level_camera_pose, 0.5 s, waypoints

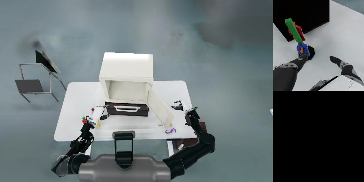R 329 1144 661, -71 60 37, 54 13 83, 43, tips 10 107 204, 8 175 212, -5 121 139, -23 127 137, -41 133 146. L -192 1091 577, 73 51 45, -13 -55 82, 46, tips 4 101 200, 5 174 205, 14 120 137, 31 123 129, 49 129 136. Camera 1267, 1 82 57, 100 -1 0
R582786415429560537554513583043t500500500i500500500m500500500r500500500l500500500 L452773394573551545487445582046t500500500i500500500m500500500r500500500l500500500

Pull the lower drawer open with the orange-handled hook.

R576794400437577511510495599045t500501500i500499500 L452773394573550546487445582044i500501500
